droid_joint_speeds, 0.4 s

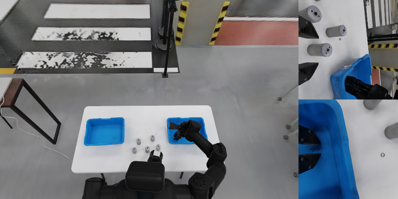R joints -52 -42 72 -72 -5 29 58, 500 -251 26, 4 26 -96, 99 -17 0, 18. L joints -8 18 -70 -101 33 13 56, 357 -89 77, 85 -24 -47, -27 -96 0, 51. Camera -91 -1 1458, 56 -2 -83, -1 -100 1

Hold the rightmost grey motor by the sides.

[-0.10, -0.16, -0.04, -0.37, -0.02, 0.20, 0.15, 0.83, -0.10, -0.16, 0.06, 0.38, 0.01, -0.12, -0.18, 0.51]
